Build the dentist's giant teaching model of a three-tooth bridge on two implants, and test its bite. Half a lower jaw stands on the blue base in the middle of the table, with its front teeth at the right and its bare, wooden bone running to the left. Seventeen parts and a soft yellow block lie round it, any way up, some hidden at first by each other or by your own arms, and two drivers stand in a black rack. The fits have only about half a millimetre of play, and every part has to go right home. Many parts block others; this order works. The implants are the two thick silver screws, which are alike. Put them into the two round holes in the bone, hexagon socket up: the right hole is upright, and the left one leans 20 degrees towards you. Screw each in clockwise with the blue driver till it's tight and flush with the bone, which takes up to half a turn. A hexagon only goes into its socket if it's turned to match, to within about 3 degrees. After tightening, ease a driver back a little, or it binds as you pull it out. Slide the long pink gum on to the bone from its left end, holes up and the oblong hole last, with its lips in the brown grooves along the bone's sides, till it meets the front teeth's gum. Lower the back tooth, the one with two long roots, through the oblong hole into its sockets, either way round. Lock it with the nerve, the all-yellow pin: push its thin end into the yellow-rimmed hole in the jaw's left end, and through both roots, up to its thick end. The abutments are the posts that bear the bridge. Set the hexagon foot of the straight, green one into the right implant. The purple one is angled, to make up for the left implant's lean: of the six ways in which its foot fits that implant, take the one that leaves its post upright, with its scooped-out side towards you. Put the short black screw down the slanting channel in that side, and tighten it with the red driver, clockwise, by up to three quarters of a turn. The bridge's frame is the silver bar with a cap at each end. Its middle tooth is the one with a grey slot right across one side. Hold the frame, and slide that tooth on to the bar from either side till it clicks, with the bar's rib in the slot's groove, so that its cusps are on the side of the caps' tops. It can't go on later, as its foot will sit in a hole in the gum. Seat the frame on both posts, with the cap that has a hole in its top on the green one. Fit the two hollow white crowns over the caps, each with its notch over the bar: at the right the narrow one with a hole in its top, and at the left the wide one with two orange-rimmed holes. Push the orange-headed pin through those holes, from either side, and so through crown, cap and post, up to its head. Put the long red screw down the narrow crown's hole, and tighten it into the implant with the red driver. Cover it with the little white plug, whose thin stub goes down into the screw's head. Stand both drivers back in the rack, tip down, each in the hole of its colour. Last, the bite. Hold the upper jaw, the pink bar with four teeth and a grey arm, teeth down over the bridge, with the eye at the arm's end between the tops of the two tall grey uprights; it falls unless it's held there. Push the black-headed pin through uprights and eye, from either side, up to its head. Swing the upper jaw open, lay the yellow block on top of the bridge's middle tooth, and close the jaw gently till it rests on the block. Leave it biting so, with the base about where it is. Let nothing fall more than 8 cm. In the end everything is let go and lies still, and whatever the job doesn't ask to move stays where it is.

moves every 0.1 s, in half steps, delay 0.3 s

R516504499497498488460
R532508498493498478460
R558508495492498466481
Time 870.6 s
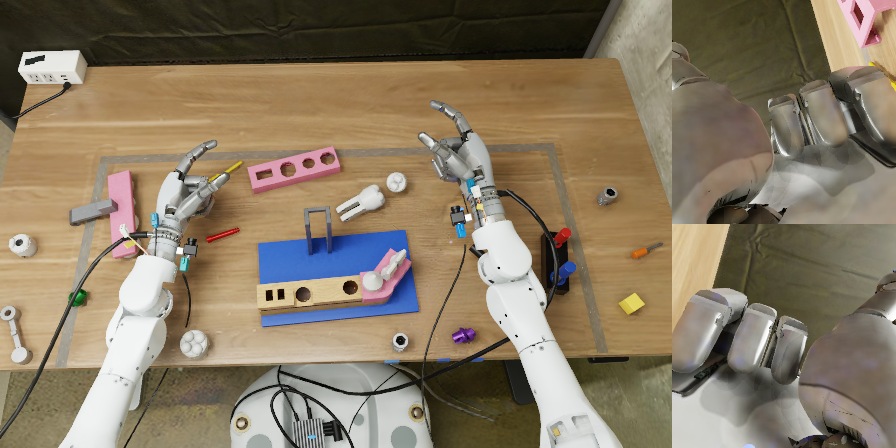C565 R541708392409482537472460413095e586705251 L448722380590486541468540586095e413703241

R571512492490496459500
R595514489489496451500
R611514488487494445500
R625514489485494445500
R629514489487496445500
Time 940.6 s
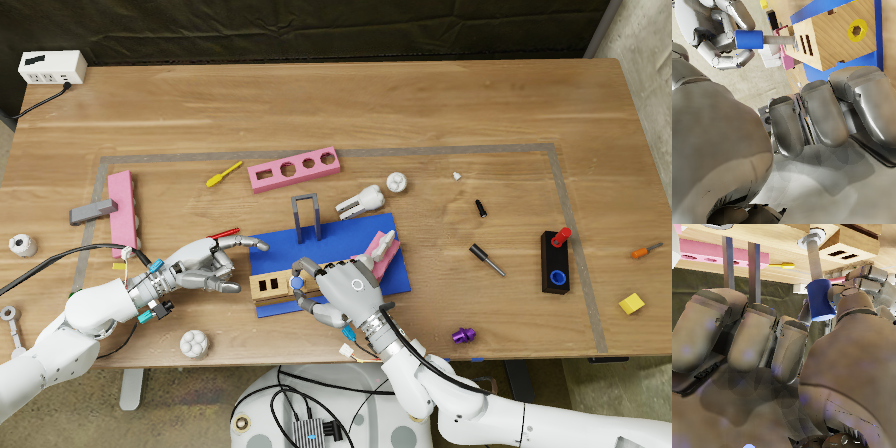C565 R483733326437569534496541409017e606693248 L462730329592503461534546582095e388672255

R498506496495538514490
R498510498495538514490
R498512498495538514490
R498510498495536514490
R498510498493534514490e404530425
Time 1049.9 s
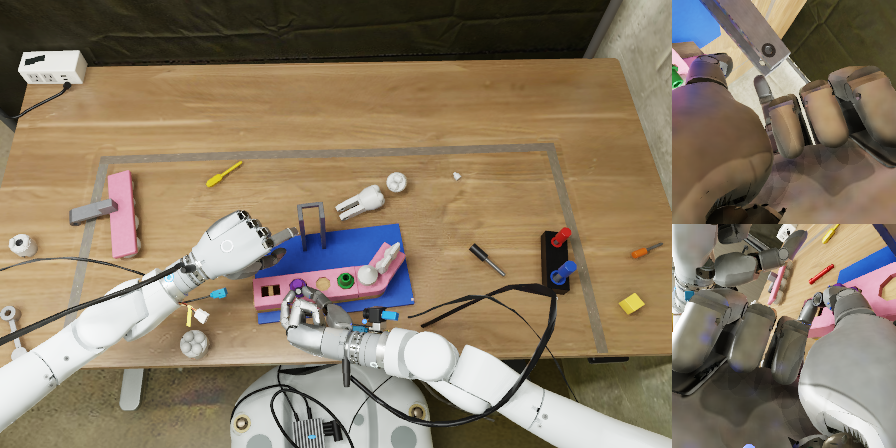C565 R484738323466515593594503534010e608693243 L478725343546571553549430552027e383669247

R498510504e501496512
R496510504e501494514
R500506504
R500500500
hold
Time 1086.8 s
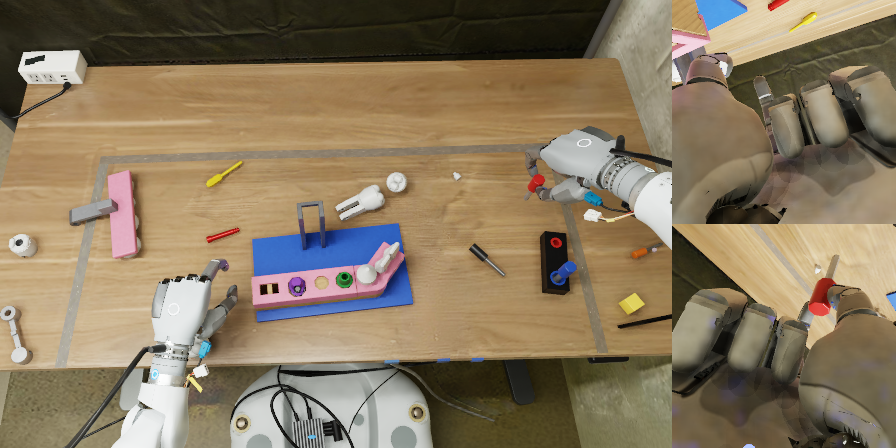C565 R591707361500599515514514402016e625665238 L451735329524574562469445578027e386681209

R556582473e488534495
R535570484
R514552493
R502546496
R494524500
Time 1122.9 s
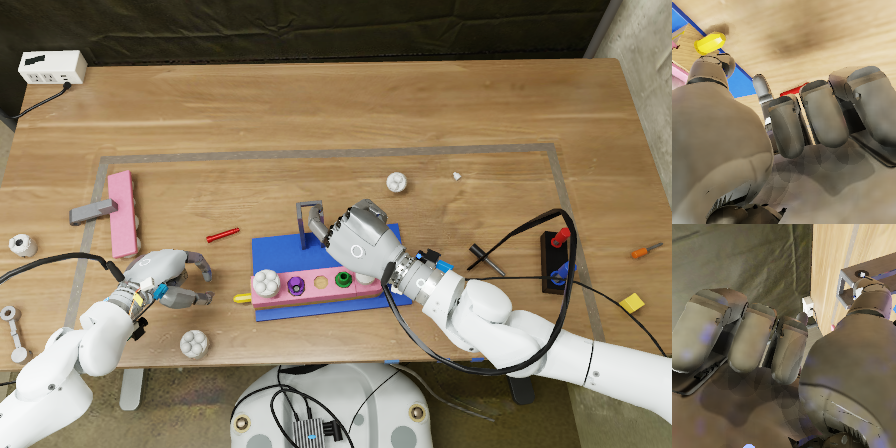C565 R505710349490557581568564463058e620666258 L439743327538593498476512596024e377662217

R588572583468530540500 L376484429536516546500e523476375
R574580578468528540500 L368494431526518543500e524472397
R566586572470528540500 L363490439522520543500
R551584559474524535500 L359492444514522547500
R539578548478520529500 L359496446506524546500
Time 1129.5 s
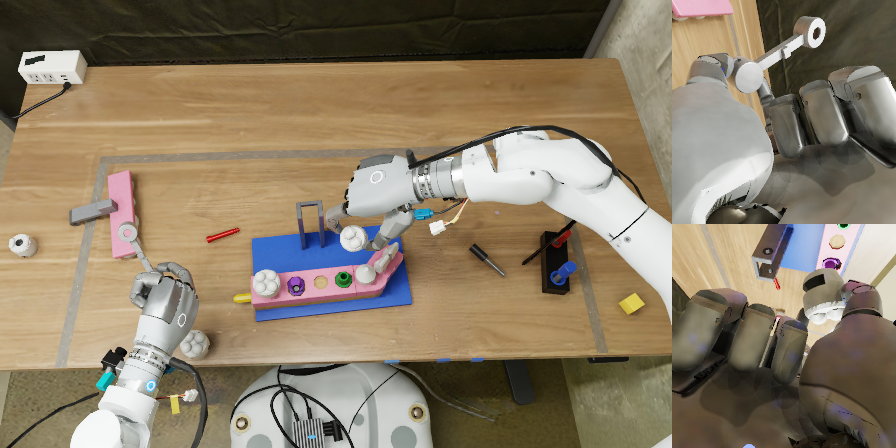C565 R508698335487599495585509449039e612654278 L428716324439534571560462570027e386671190

L602460541503558520490
L592460539501558524490
L580462538499556526490e485482589
L572464538497554528490e497500594
L564462539493550528490
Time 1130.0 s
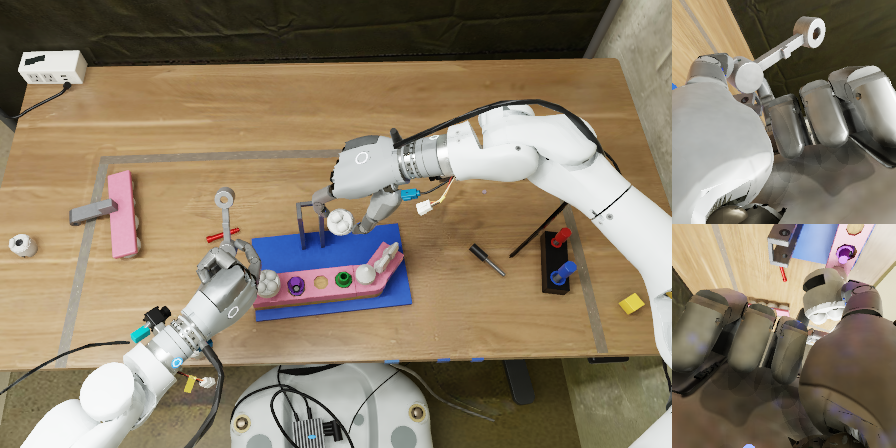C565 R504695340487599496586509450039e607653284 L456708332473527592587465535027e380668206

L562456541490550530490
L558458541488548533490
L562458539484548533490
L556458535484542531490
L550460531484536529490
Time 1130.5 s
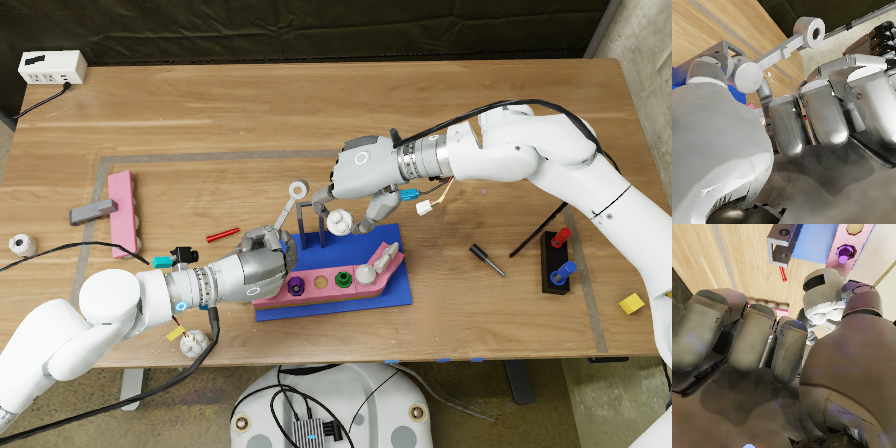C565 R504695339487599496586509450039e607653284 L475704338514536592599492488027e379665234

L541462526491526520490
L529476520493518516490
L515490511496510508490
L508492504
hold
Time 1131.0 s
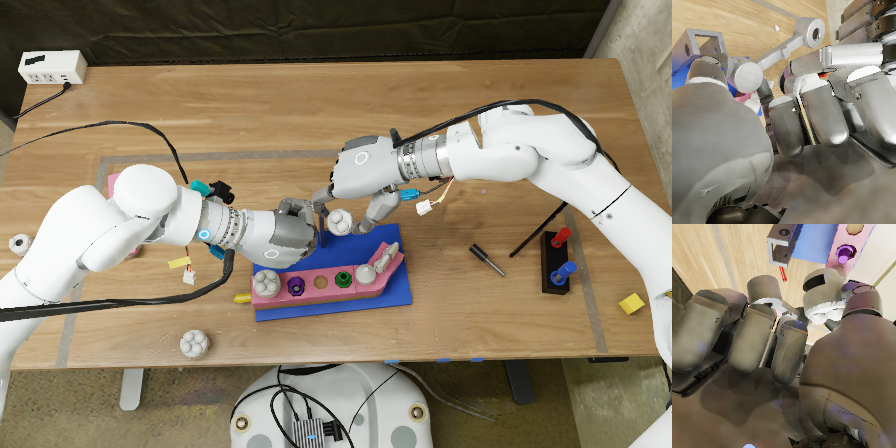C565 R504695340487599496586509450039e607653284 L485699343529554579591510460027e389663265

hold
hold
R498494504500500502490
R496490506500500504490
R494486506500502506490
R494490504
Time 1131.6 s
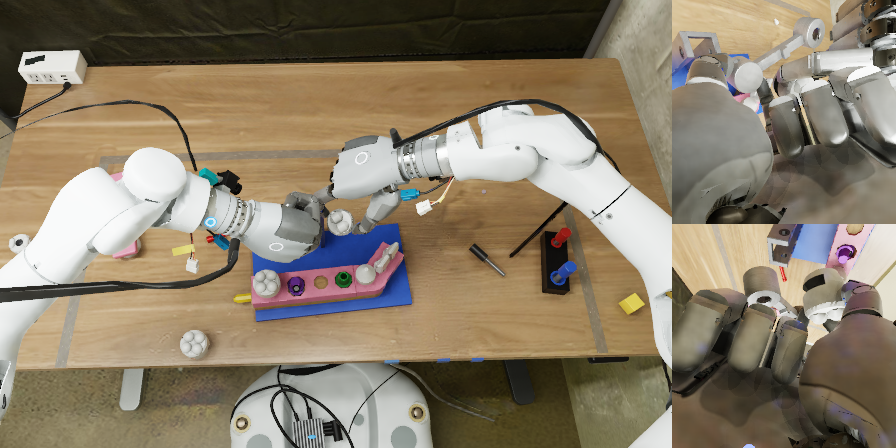C565 R504695340487599496586509450039e607653284 L487698344530555578589512457027e392661269

R494492508
R491494510
R491494512
R496496506
hold
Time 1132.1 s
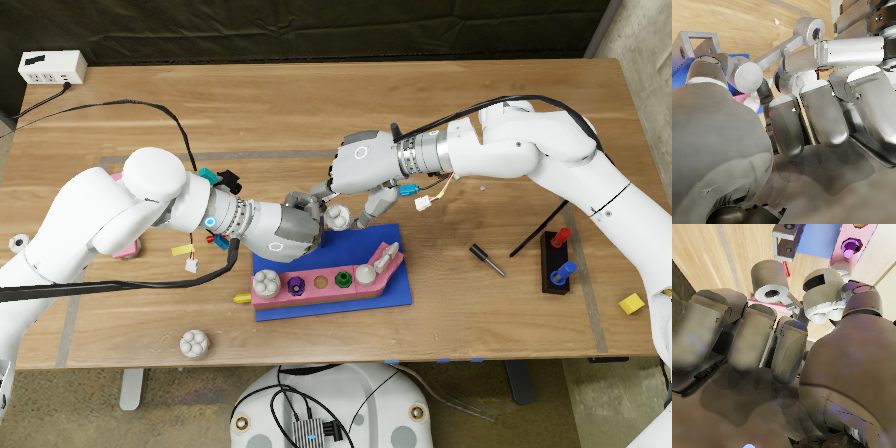C565 R503693341485599496585511449039e607653284 L487698344530555578589512457027e391661269

hold
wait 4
R498500500498496500490
hold
hold
hold
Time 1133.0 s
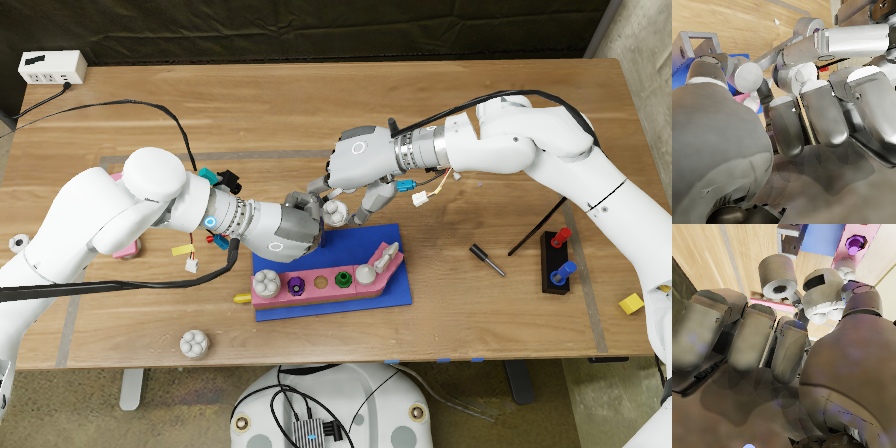C565 R502693342484599495586511450039e605653286 L487698344530555578589512457027e391661269

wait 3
R500500502
R496498506500502500490
R496496508
R496496506
R496496506
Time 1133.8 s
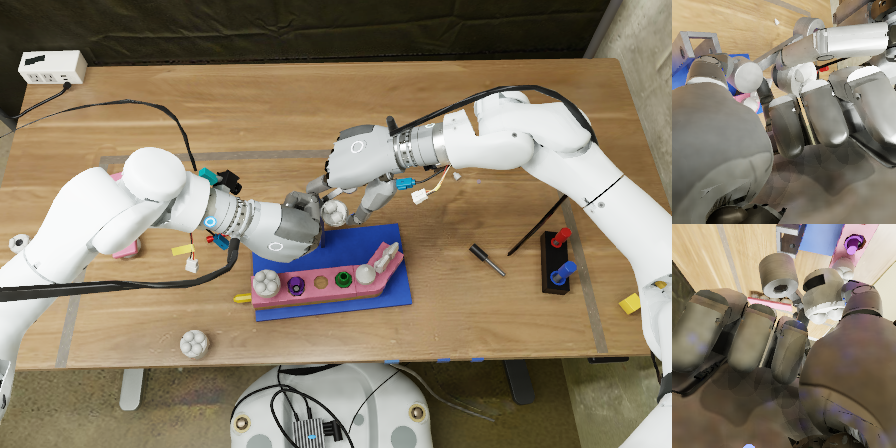C565 R501693342484599495586511451039e604653287 L487698344530555578589512457027e391661269

R496496506
R498498504
hold
R500498504
R500500504
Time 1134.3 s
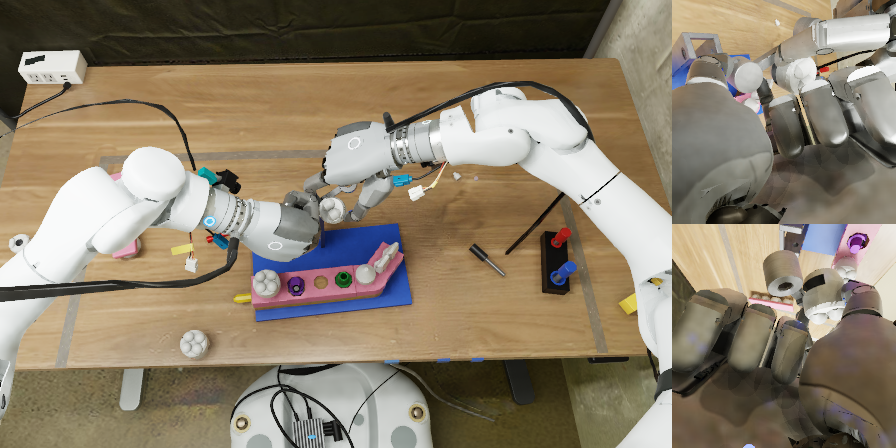C565 R501692343485599495586511450039e603653288 L486698344530555578590512457027e391661269

R500500504
R498500506
R496498508
R495498510
R495498510
R496498508504500502490
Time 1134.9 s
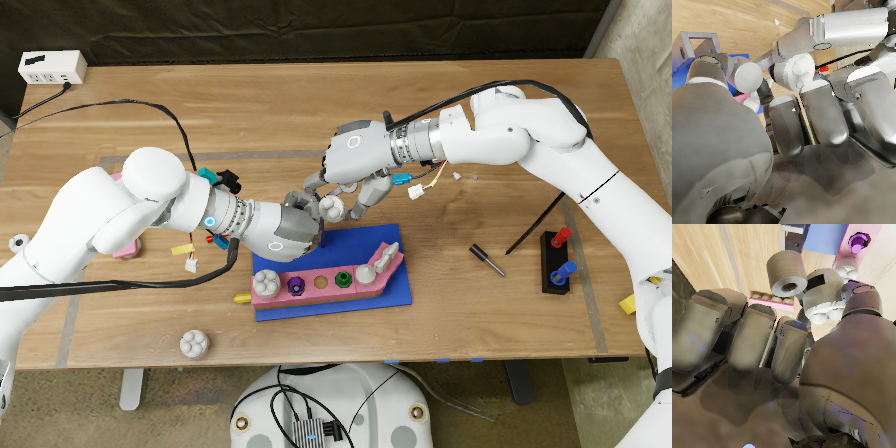C565 R500692344484599494586511450039e603653288 L487698344530555578589512457027e391661269

R498498508506498502490
R500500506506498502490
R500500506506500502490
R500500504506500504490
R500500502506498504490
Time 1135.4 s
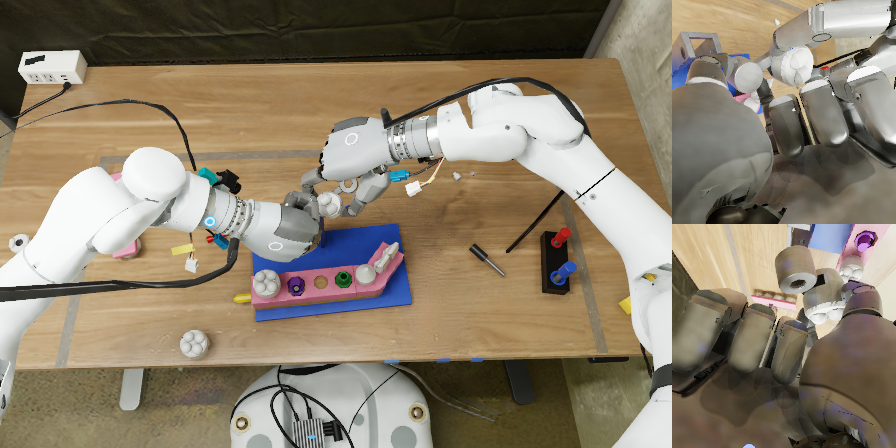C565 R499692346483599497586513451039e602653289 L487698344530555578589512457027e391661269

R500500502506498502490
hold
hold
R502498502
hold
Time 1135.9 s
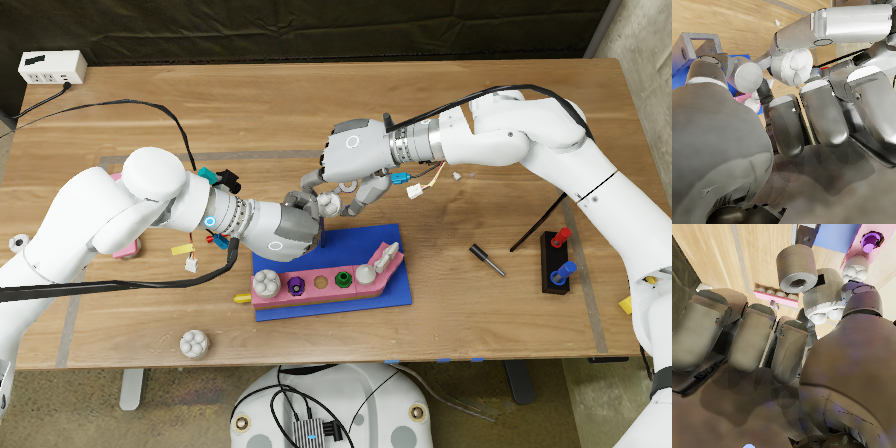C565 R499692346481598501587517454039e602654288 L487698344530555578590512457027e391661269

R500498502
hold
R500498504
R500498504
hold
hold
hold
hold
R500500500
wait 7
R496498504
R493496510
R493496510
R496496506
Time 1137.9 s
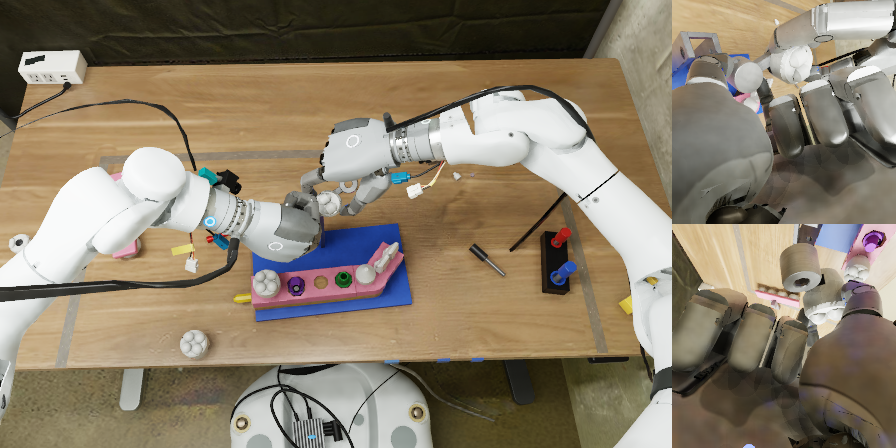C565 R499692346481598501587517453039e602654288 L487698344530555578589512457027e391661269

R496498504
R498498504
hold
hold
hold
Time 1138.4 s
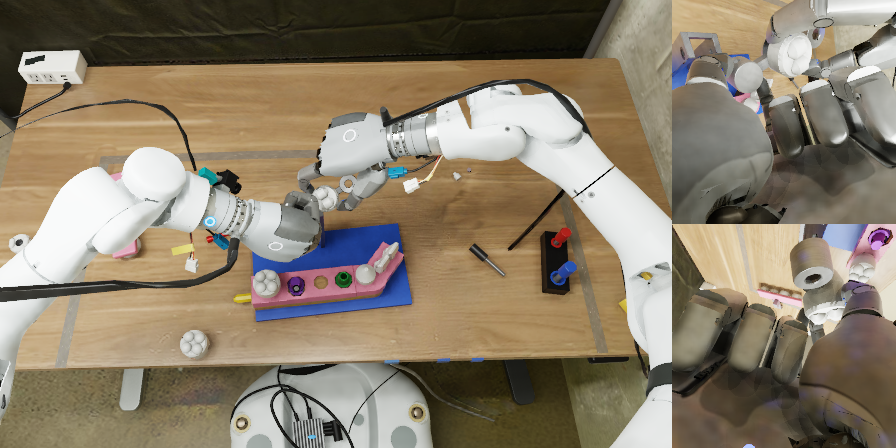C565 R498691348481598501587518453039e601654289 L487698344530555578589512457027e391661269

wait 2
R500500498
hold
R500502496
R502502496
R502502496
R502502496
R502502494
R502504494
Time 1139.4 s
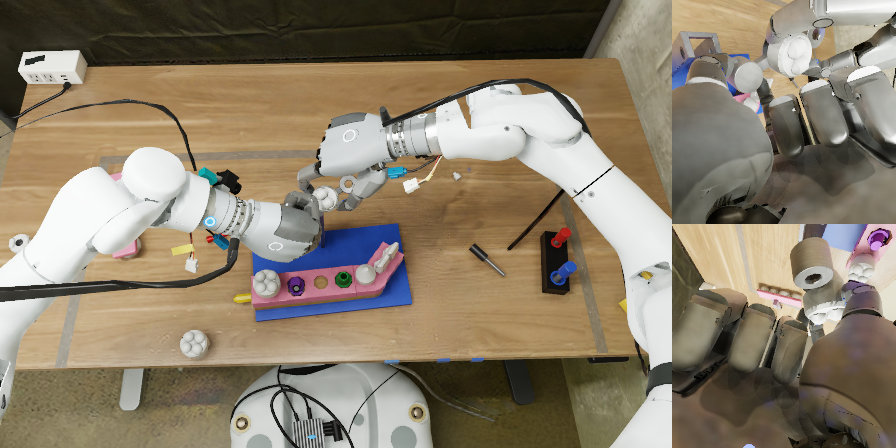C565 R498691348481598501587517453039e601653289 L487698344530555578589512457027e391661269

R502504494
R502504496
R502502496
R502502496
R502502496
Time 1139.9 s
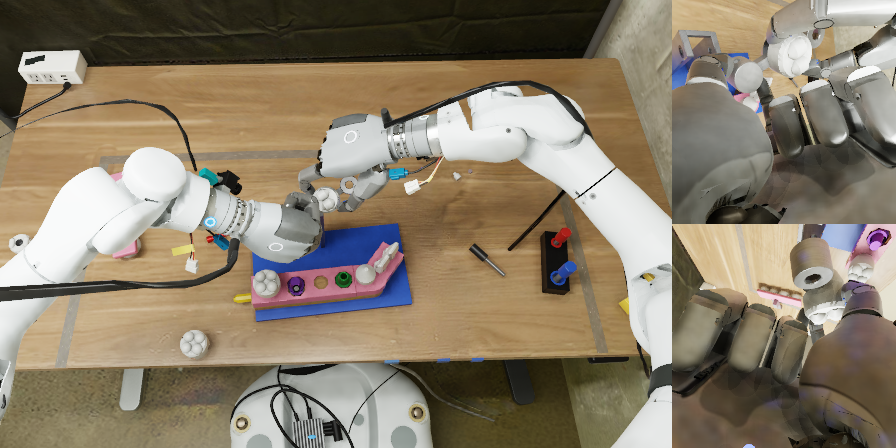C565 R498691347481598501587517453039e601654289 L487698344531555577589511456027e391661269

R500502496
R500502496
R500502498
hold
hold
L500500500500500500519
L500500500500500500519
L500500500500500500516
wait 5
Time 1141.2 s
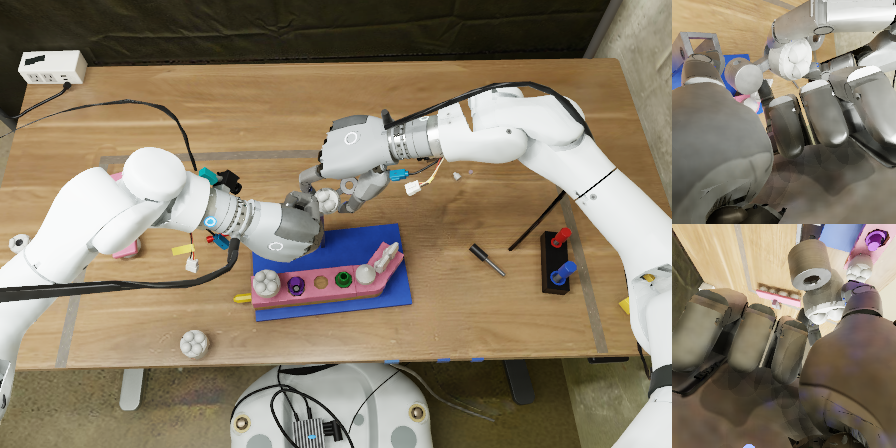C565 R498691347481598501587517453039e602654289 L487698344530555578589512457039e391661269

hold
L498496494
L495492488
L491484479
L487480473e477474483
R498512492492508504490 L486474467e473468479
R497526484484514507490 L480472467
R498544468475522511490 L486492467510490509500
R496556460471526512490 L492512472517482513500
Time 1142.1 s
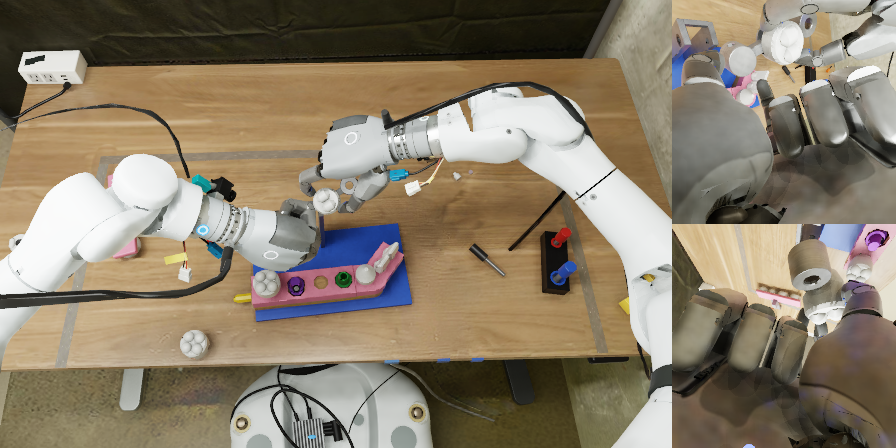C565 R498691347481598501586517452039e602654288 L486695338531556577589510456039e388659266

R497580444467530514490 L497550450521478515500
R493596436463534516490 L495574438525472517500e481526441
R495610436463530514490 L496606420525472519500e487542437
R497614444465526512490 L499622414525474519500
R500602462476520509490 L505634406517476515500
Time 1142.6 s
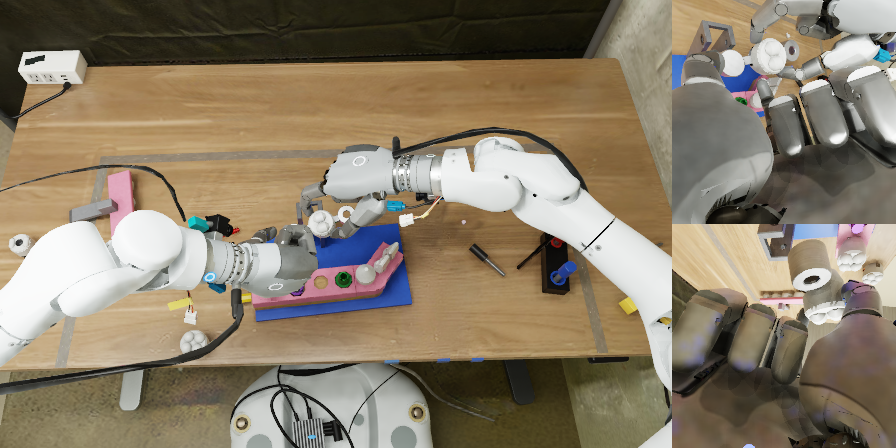C565 R497701341469594487573515433039e609660279 L483695333516548586593522470039e384659259

R499588472484512507490 L511634406513478513500
R501564486492506504490 L514622417511482511500
R500552494 L518614421508484508500
R498526498 L513590439504486506500
R498510498 L513576451502490506500
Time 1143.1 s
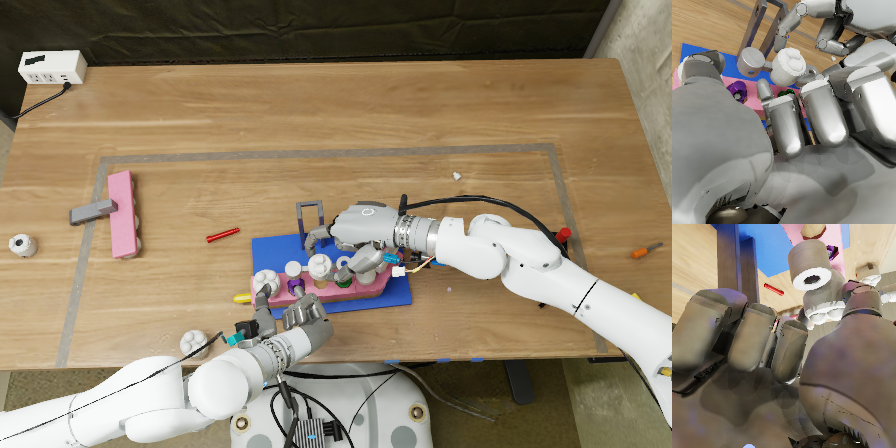C565 R496726331455586474555503417038e613669268 L479723318482520596590542508039e387678244

L509540474502494504500
L507520482
L502502496e498496506
Le496494508
hold
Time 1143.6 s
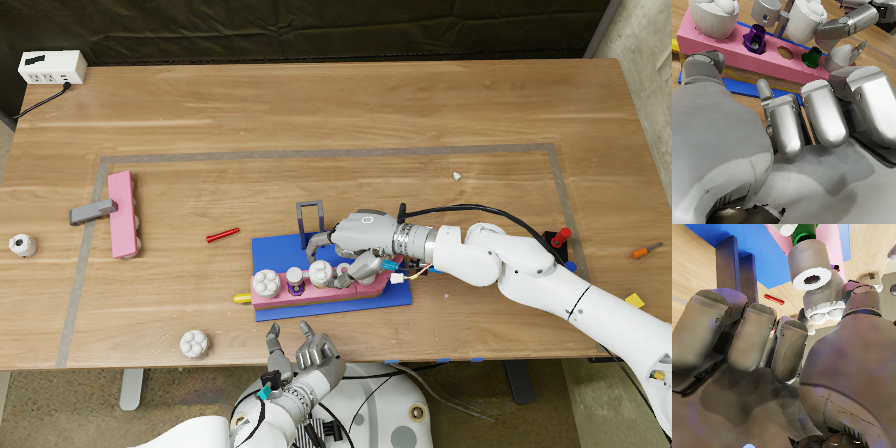C565 R496731331455585473555503416038e612672268 L480739308472513595586547519040e394691235

hold
hold
hold
R500504500498500498490
R500510502
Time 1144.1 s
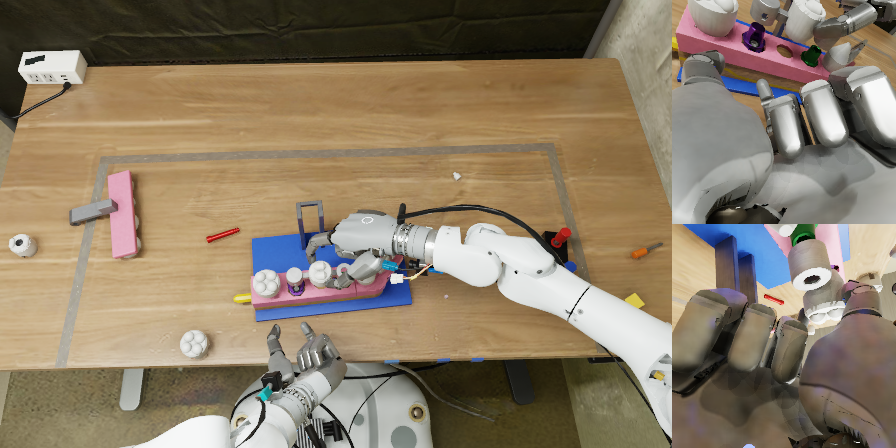C565 R496731331455585473555503416038e612672268 L481739308471513595586546519040e394690236

R502512502496502498490
R502512504
R500506502
hold
hold
hold
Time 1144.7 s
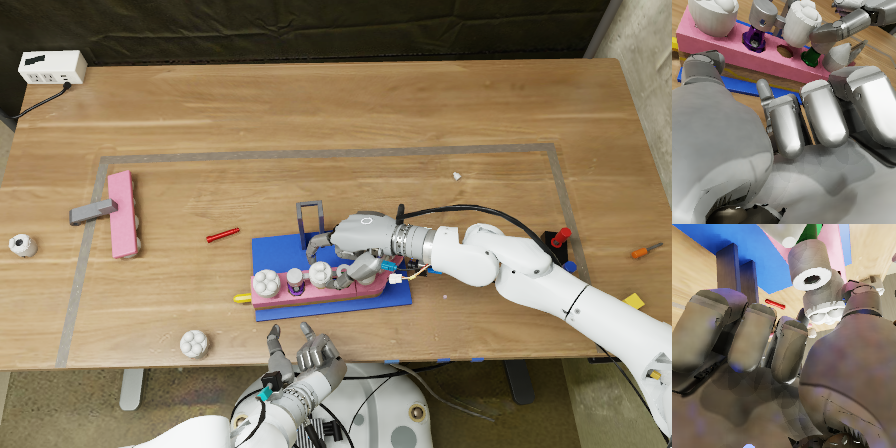C565 R496733331456585472554501416038e611672268 L481739308471513595586546519040e394690236

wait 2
R500502500
R500504500
R502506500
R502506500
R500506500
R500506500
R500506500
R500506500
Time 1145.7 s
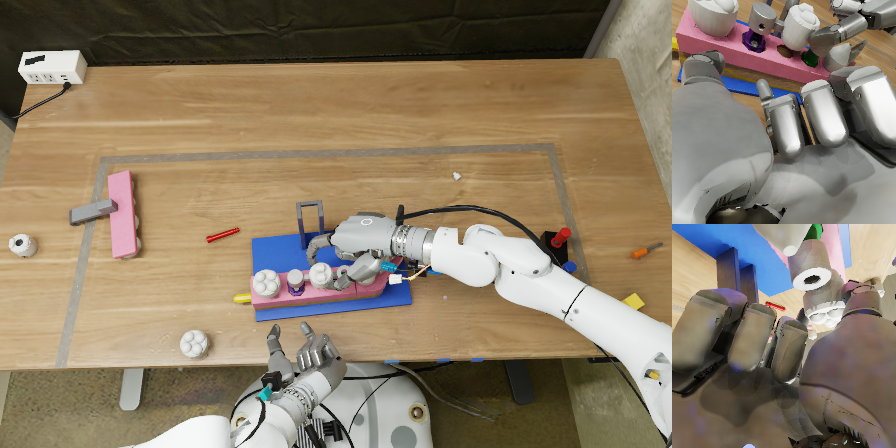C565 R496734331456585472554500416038e611673268 L481739308471513595586546519040e394690236

R500506500
R500506500
R500510500
R500514500
R500512500
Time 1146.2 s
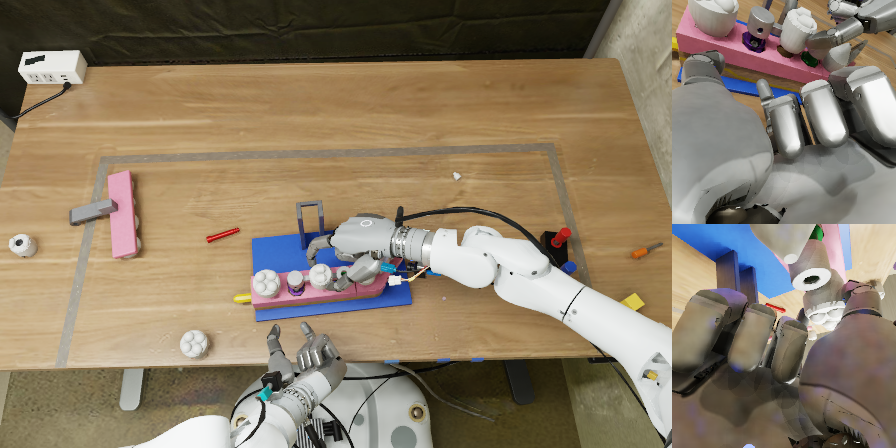C565 R496735331456585472554500416038e611673268 L481739308471513595586546519040e394690236

R500510500
R500506500
R500508500
R500506500
R500504500
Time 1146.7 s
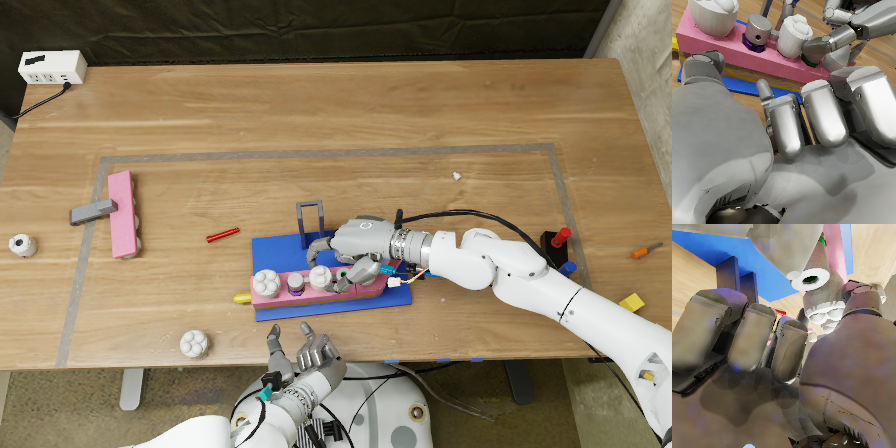C565 R496738331456585472554500416038e610674269 L481739308471513595586546519040e394690236

R502504500
hold
hold
hold
hold
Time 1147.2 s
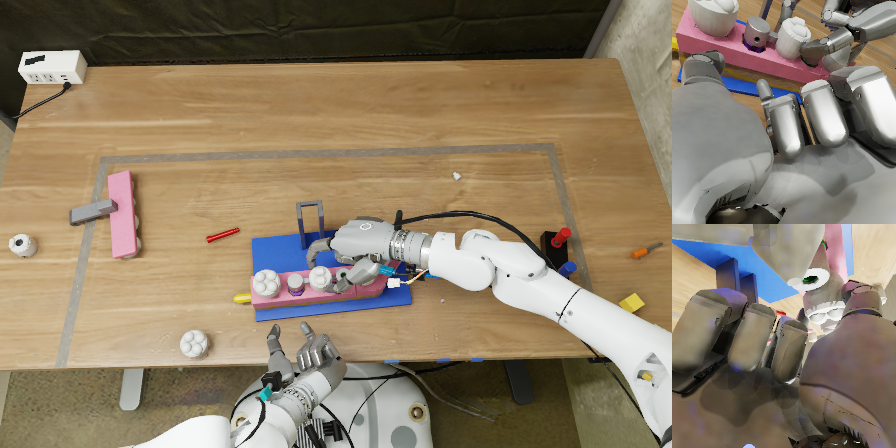C565 R496738331456585472554501416038e610675269 L481739308471513595586546519040e394689236

R500502500498500498519 L490492501493500490500
R500502500498500498519 L480484505483498479500
R502502500500500498515 L459466520480494471500
L449458525476494467500
R502494502 L428450534474488463500
R502490504 L416448538472484458500
R506482506 L397450545474480459519
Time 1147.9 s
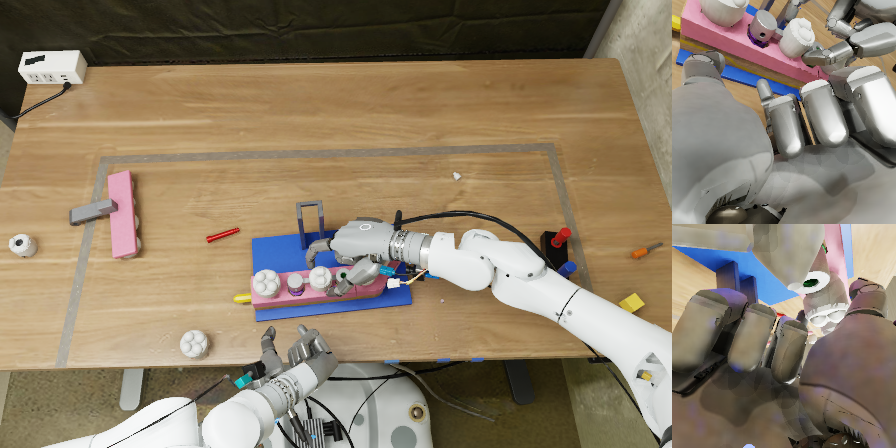C565 R496739331457585471554500416050e610675269 L478737307475534591594532514040e385678234

R508476506 L388456542474476461519
R511466511 L378456530465468446509e511550360
R511460513 L346440538457456434500e516568357
R507470510 L297430551456440428500e519566363
R504484506 L265426558456428428500e516550385
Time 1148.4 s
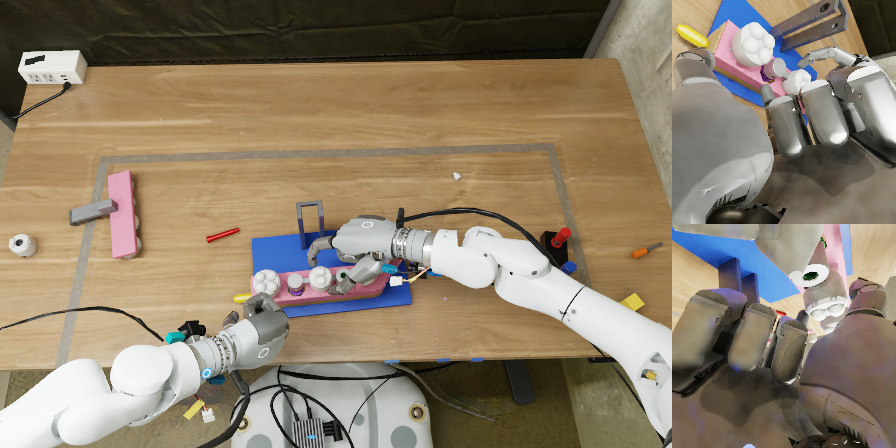C565 R497736331457585471554499416050e611673269 L465729313481558579598507518057e375652226

R502494502 L255434559461422434500e514532419
R500496502 L283450556473430450500
R500496502 L331478545480444467500
R500496502 L354490540480448471500
L360496541482448471500
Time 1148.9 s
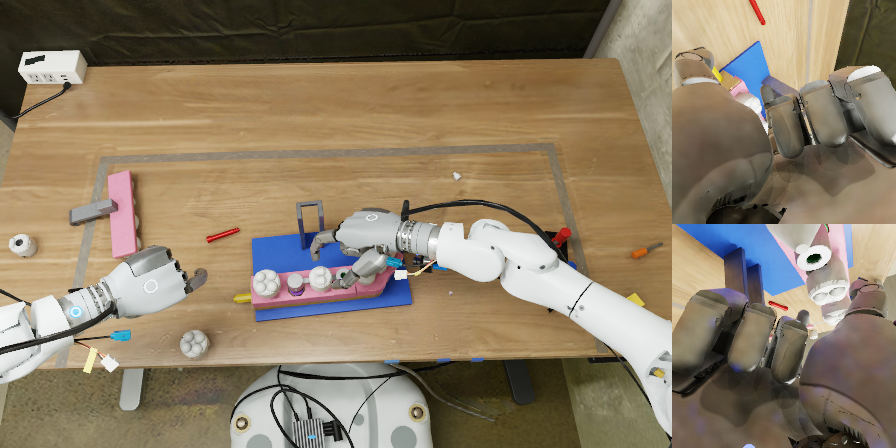C565 R498733332457586472554500416050e612671268 L429717323490586550577475559058e377662209

L360500543483448475500
L370510537483446475500e503516514
L376516535485444475500e505526510
L388520534491444474500
L392522532493444476500
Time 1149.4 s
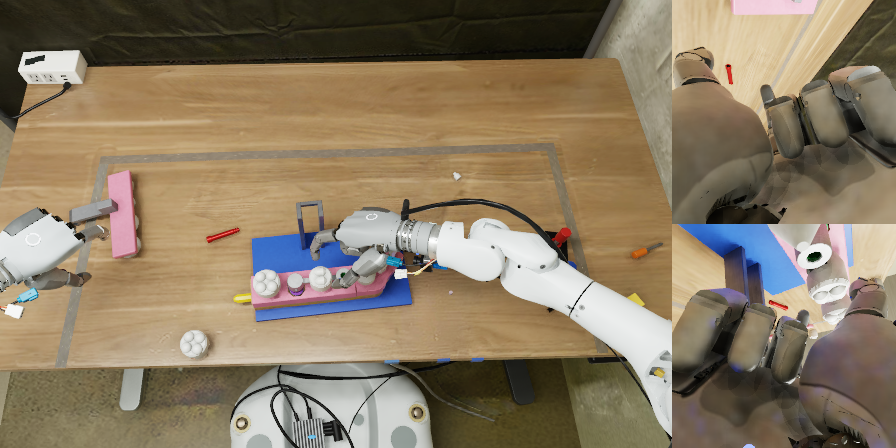C565 R498732332457586472554500416050e612671269 L397715333496595532537471588058e377661210

L404532529493442476500
L412534527493442478500
L425538524495442478500
L432536526499442480500
L443542525499442480500
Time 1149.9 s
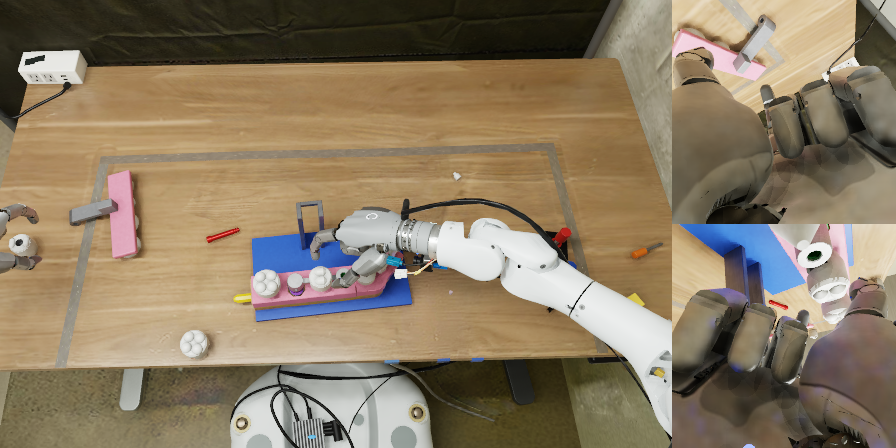C565 R498732332457586472554500416051e612671269 L365721342505597522477479595058e379668212

L451544525499444480500
L461544524497444484500
L463542524497444486500
L477536527499454486500
L483532525499460488500
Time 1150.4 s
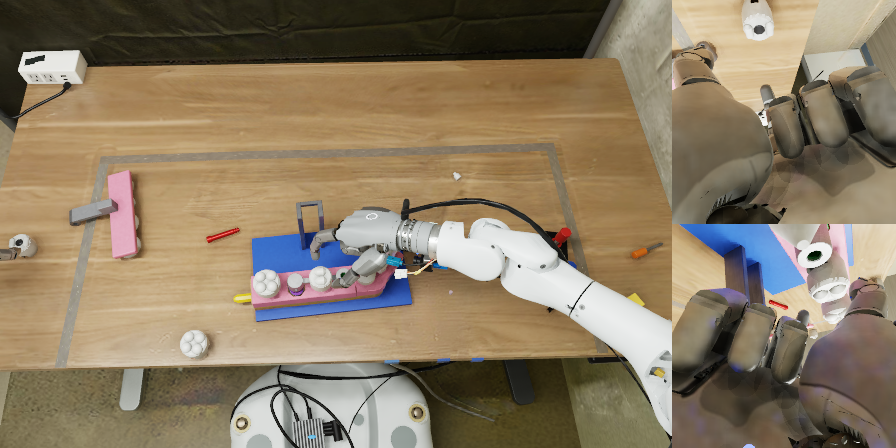C565 R498732332457586472554500416051e612671269 L347731346509597523432489572058e384678215

L493536520500478494500
L507542518502494498500
L506530508
L504512502
L500498504
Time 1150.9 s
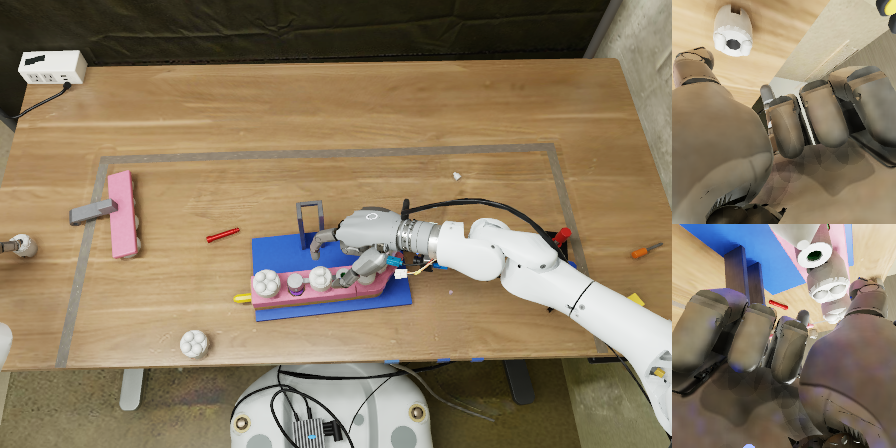C565 R498732332457586472554500416051e612671269 L339742350509597524409498541058e390687227

hold
hold
hold
hold
hold
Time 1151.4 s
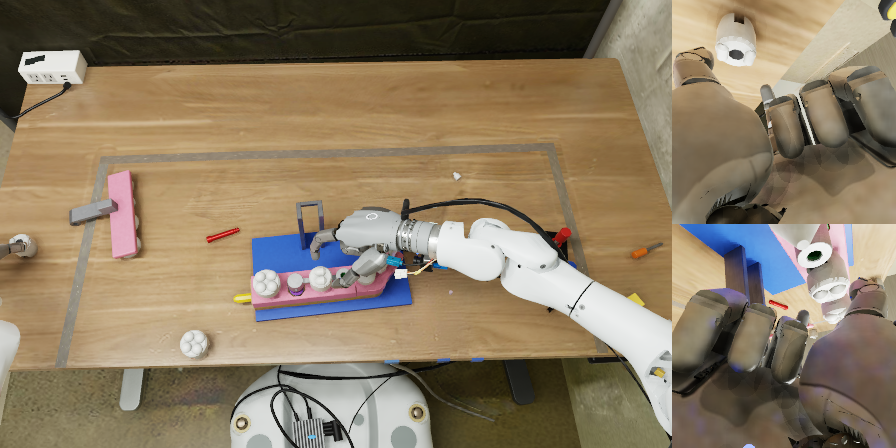C565 R498732332457586472554500416051e612671269 L340745351509597524409499541058e392689229

hold
L504518500500498500500
L508536500498494498500
L512548501
L510544507
L504534506
L504528506
L502514504
L502504502
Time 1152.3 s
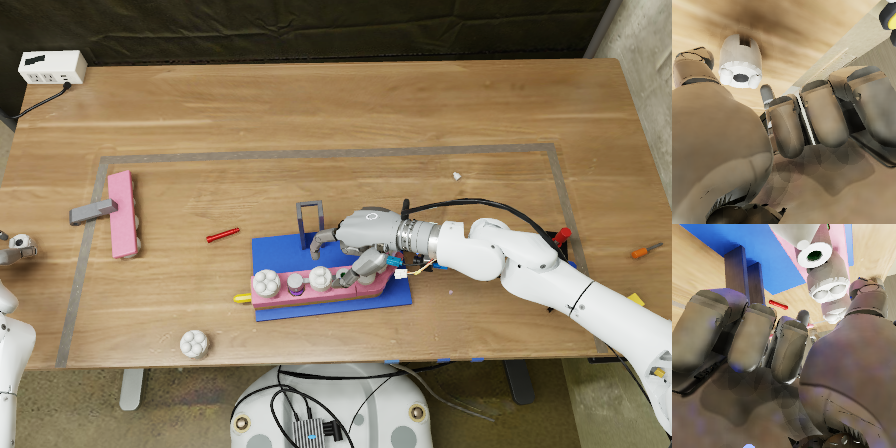C565 R498732332457586472554500416051e612671269 L341754352509597524408499539058e394691231

L500500500500500500460
L500500500500500500460
L500500500500500500466
L500500500500500500466
L500500500500500500466
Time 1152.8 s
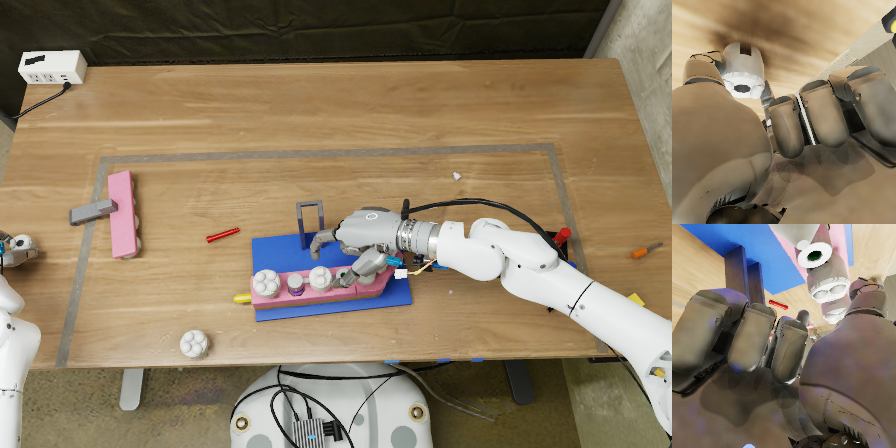C565 R498732332457586472554500416051e612671269 L342756352510597524408500539037e395692232

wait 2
L500496500
L500492500
L500480500
L498472500
L496458500
L496452498
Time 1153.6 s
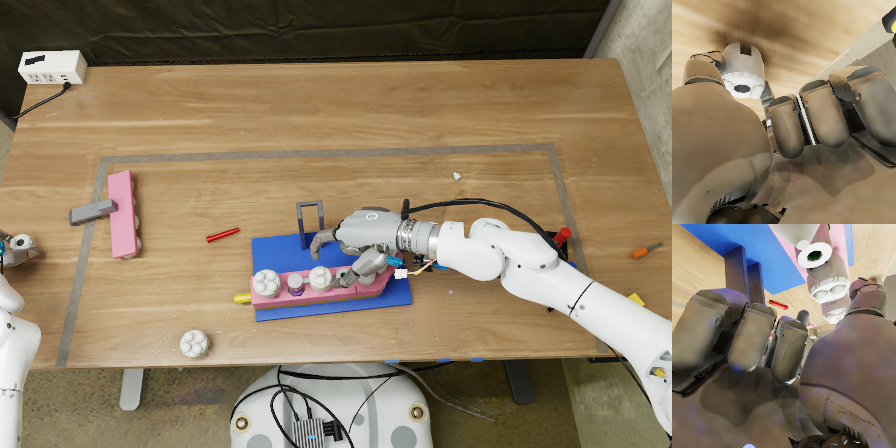C565 R498732332457586472554500416051e612671269 L342755352510597524408500539037e395692232

L496466500
L496486500
hold
hold
R510478499 L522486495502510500490
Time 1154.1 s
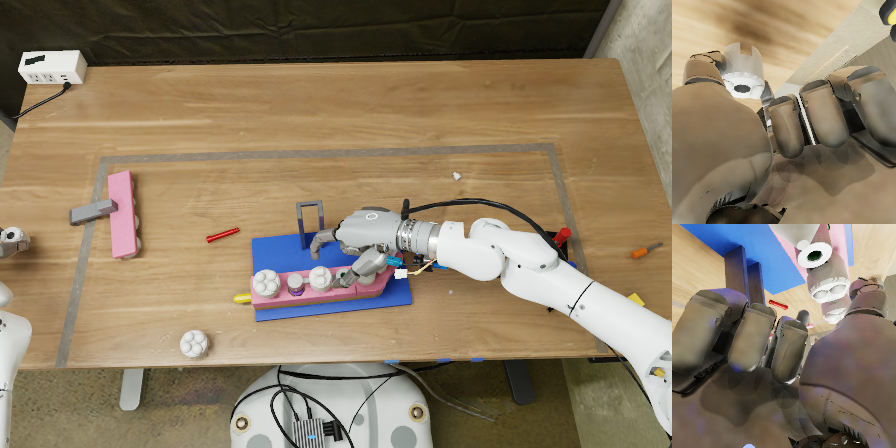C565 R498732332457586472554500416051e612671269 L342747353510597524408500539037e393690231

R522454499502498500500 L544470492502520500490
R553448481508490496500 L567460488502528500490
R576454458514482493500 L579454486502530500490
R599466441517478489500 L599450483502534502490
R610470434521474487500 L611448480502536502490
R614482426525470485500 L619450478502536500490
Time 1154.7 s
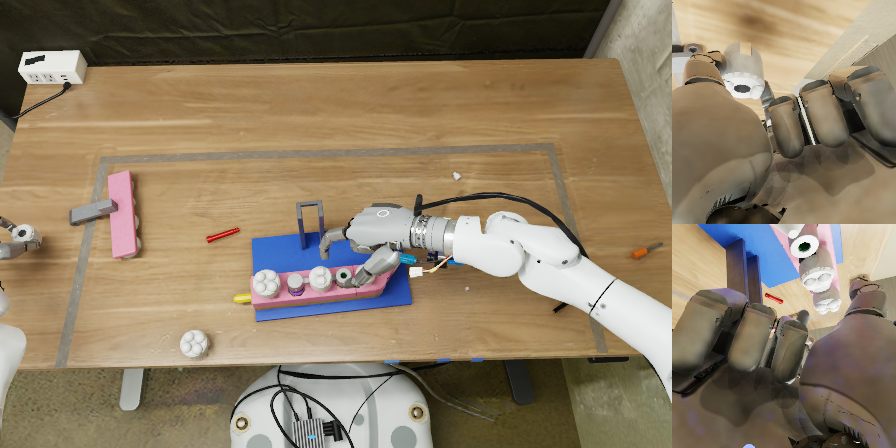C565 R505724329459587472559502419051e617665265 L352741352514596524414499552037e391688223

R612492422527468483500 L619452478502534500490
R596518421529462482500 L621456480502534502490
R581544416531456480500 L625458481502534502490e487476477
R548576420531452478500 L627460481502532502490e487478485
R524590429533448476500 L625462481502532502490
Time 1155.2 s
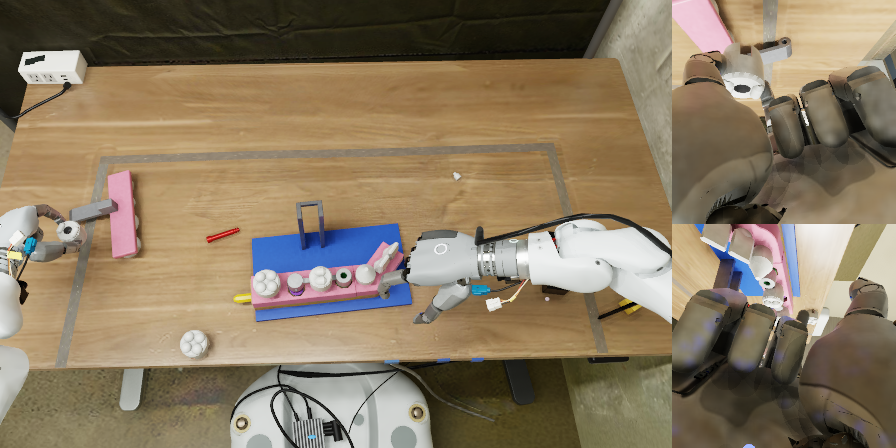C565 R531718311477596484580509440051e626652252 L381729347520596520434498575037e388684212

R474588461529450482500e469614512 L629466481500532502490
R438582493529454486500e448644535 L631468481500530502490
R413566517524466493500 L633472481502532502490
R415548525520470493500 L633472483502532502490
R430532528516478495500 L635478483502532502490
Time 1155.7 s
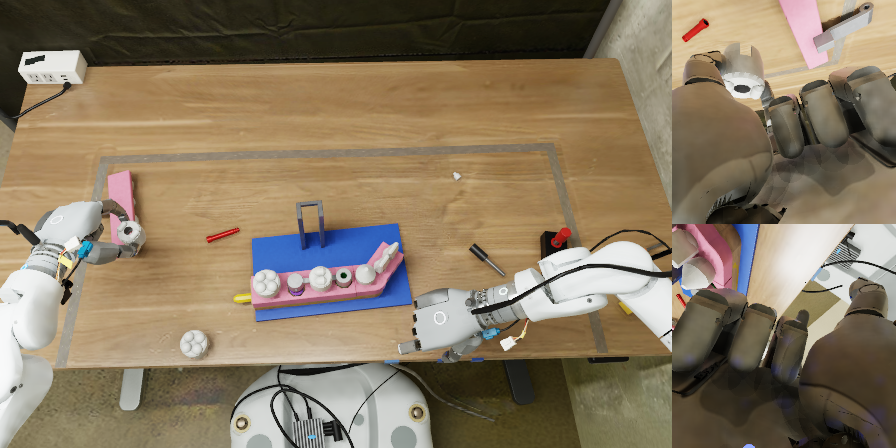C565 R539738297501600508598501481051e623663250 L413719343523596515457496590037e385680210

R443520525510484497500e467512550 L635478483502532502490
R469510512504492498500e492484536 L635484481502534502490
R492502506 L635486483504534502490
R504500502 L637494483504536502490
L639500483502536502490
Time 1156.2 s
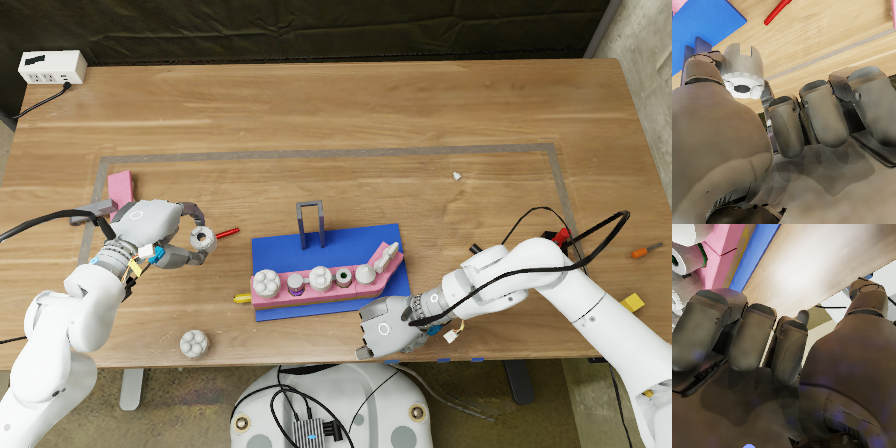C565 R522749302503597522600496501051e611680261 L446714338525596509483495598037e384679218

Re510478507 L637508485502536502490
Re512474509 L639512483504538502490
R504502500 L627526485504538502490
L619536486502538502490
L591544491502532502490
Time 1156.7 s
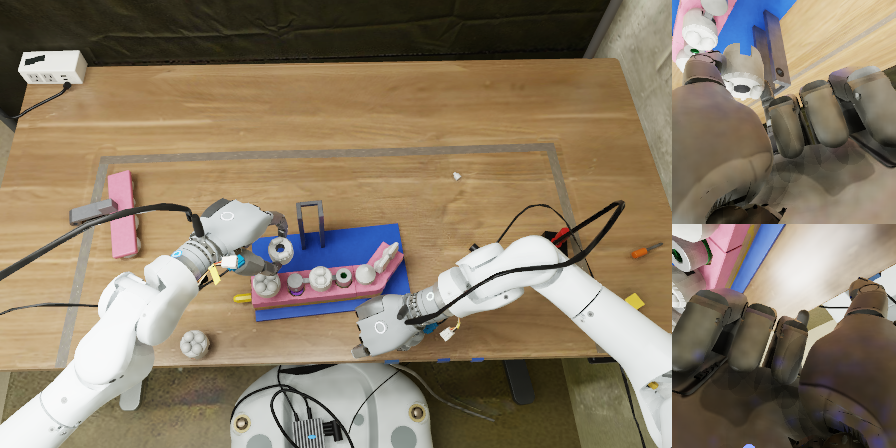C565 R522749303503597522600497502051e612676263 L479715334524597504514492599037e388683233

Re508484504 L570544494502526502490
Re508482504 L536544498500512502490
R504502498 L514540501
L502526500e498498502
L502512496e496494502
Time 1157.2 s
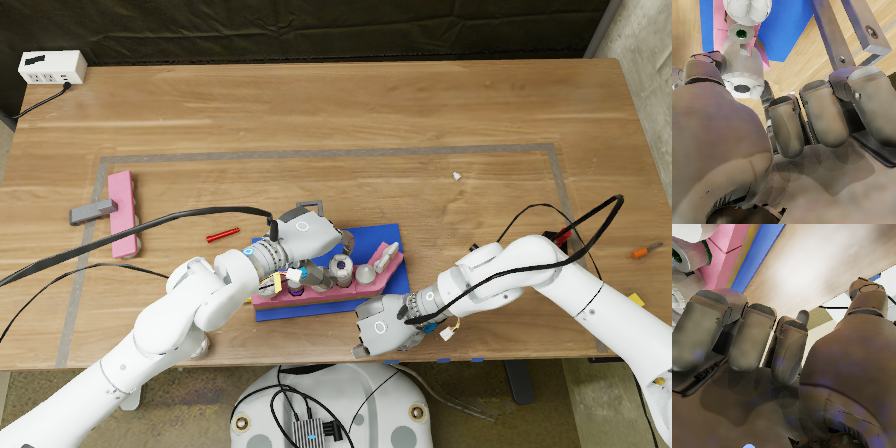C565 R522749303503597522600496502051e613674265 L501725331522598500540491591037e397690245

hold
hold
hold
hold
L500504500
